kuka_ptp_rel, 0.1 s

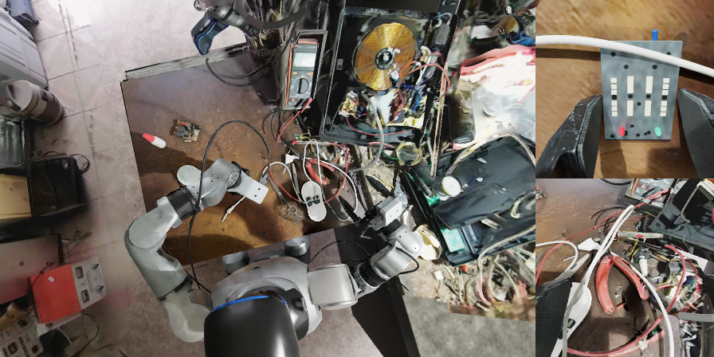R joints 18 -15 -72 -39 22 46 82, 161 -287 106, 90 35 -27, 35 -94 -4, 82. L joints -104 35 -99 0 -29 21 -64, 255 -3 12, -12 -13 -98, -72 70 0, 43. Camera 199 -59 705, 8 -3 -100, -26 -96 1

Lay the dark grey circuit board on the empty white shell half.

L: PTP_REL {A1 -0.75, A2 0.77, A3 0.45, A4 -0.34, A5 -0.31, A6 -0.04, A7 -0.92}
L: GRIP(37.0)
